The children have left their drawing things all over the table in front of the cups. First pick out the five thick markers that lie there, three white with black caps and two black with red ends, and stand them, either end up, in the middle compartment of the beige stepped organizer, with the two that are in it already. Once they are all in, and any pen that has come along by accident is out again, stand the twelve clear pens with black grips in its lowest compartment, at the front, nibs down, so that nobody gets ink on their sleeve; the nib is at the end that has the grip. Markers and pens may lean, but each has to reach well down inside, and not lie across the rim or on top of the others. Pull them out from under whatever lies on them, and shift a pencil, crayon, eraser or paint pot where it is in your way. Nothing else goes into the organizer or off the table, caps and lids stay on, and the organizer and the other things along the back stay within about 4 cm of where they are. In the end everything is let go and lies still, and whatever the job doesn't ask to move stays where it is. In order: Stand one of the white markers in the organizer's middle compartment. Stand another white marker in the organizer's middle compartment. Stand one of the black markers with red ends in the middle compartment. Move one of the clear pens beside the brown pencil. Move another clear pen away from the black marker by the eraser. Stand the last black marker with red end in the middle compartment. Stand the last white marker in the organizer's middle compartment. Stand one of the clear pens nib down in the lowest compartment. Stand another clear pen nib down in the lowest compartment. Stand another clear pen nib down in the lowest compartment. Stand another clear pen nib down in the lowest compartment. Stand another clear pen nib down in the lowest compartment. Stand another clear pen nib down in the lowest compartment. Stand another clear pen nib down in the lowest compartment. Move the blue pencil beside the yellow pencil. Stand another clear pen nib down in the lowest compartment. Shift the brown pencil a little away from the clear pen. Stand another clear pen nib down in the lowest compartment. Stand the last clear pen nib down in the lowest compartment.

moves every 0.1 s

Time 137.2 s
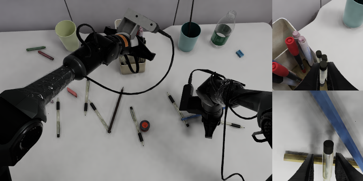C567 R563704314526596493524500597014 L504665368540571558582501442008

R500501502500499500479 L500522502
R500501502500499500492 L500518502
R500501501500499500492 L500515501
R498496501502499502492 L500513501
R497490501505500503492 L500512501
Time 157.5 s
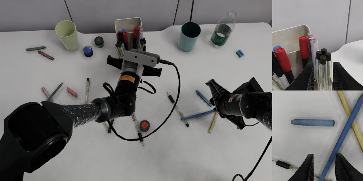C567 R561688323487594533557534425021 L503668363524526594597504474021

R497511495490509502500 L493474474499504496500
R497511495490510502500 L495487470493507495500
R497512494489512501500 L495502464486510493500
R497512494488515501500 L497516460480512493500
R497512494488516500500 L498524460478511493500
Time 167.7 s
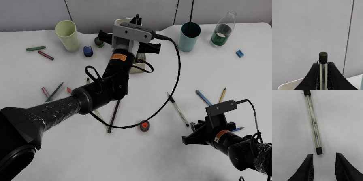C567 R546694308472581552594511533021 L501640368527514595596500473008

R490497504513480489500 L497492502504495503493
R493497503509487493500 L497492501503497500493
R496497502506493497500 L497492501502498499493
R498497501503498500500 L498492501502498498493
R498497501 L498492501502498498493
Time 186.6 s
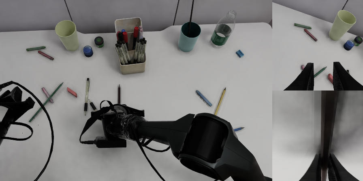C567 R485705324499588547400501497006 L420650319498549587592468520021

R497500500500498501514
R497499500500498501511
R497499500501498501507
R497499499
R497490496501497502500
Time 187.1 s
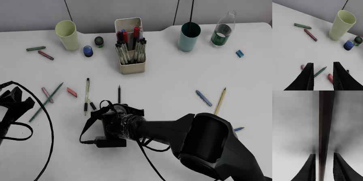C567 R485705324498588548400500496017 L420650319498549587592468520021

R500482493501497502500
R500467489502497504500
R498455485503496507500
R495462477506490505500
R493475472508485503500
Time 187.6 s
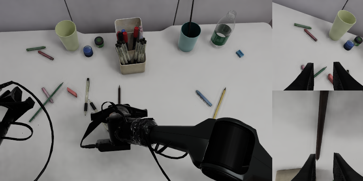C567 R486694319490586551401496488017 L420650319498549587592468520021

R491489471509483501500
R490494474508482501500
R490495477507483502500
R490495480507484502500
R492495486505489502500
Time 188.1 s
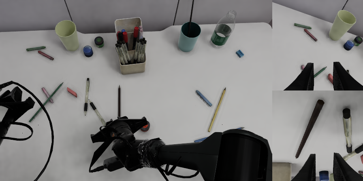C567 R483693310477581555406498465017 L420650319498549587592468520021

R493495488504489502505
R494495488504490503505
R495495490503491503500
R494495490503491503500
R494495490502491503500
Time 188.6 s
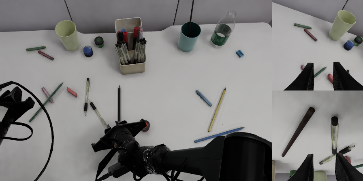C567 R482693306469578554412498452021 L420650319498549587592468520021

R495496490502491502500
R495496490502490503500
R495495489502489503500
R495495492501492503500
R496495495501496502500
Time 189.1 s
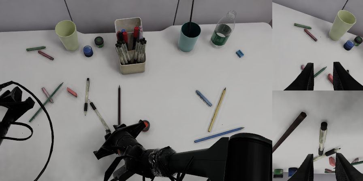C567 R480693303460576551419497441021 L420650319498549587592468520021

R498495498
R499495499
R499495499
R499495498
R500496499
R500497499
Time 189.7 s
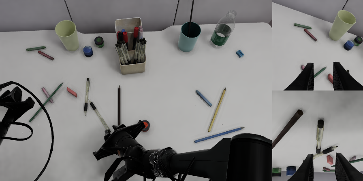C567 R480692303459576551419496441021 L420650319498549587592468520021

hold
hold
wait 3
R499512503499500498500
R496524504498500495500
R493530508498501495500
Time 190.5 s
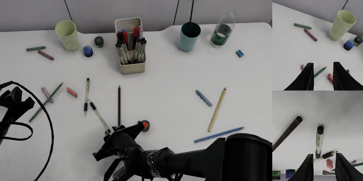C567 R479696302461577550419498441021 L420650319498549587592468520021

R490529512498502496500
R491522513499503498500
R492517512
R494513510499502499500
R495510509
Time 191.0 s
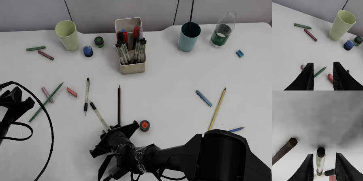C567 R477704306465579550418500443021 L420650319498549587592468520021

R496507507
R498505505
R498504504500500500479
R498504504500500500479
R498504504499500500492
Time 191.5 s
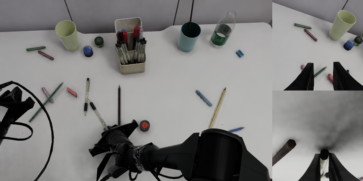C567 R476704307465579551418500443007 L420650319498549587592468520021

R499504504499501500493
R500499501496500502493 L506502502499502500500
R501494498492500505493 L513504504499505499500
R501490497488500508493 L524511508497508499500
R502486496485500510493 L532517512494511499500
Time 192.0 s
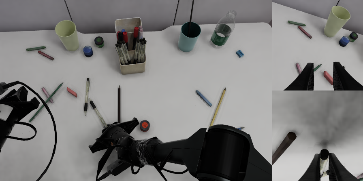C567 R476702307461581545417491444007 L425652321504551586594468515021

R501488496487500509493 L528516511495509500500
R501489496487500510493 L527519511494509500500
R501490496486500510493 L529523511492509501500
R501491495487500510493 L526520510493508501500
R500489495485500511493 L527523510493507501500
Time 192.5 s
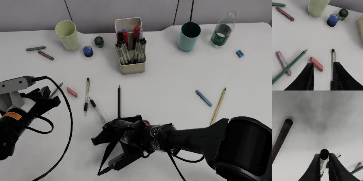C567 R477698307452582532419472449007 L436662325514561578595470506021

R500487495483501513493 L528526511492507502500
R500490495487501510493 L521520508494505502500
R499489495486501511493 L519520507494505503500
R499488495484502512493 L520522507494505505500
R498485494482502514493 L521525508493505506500
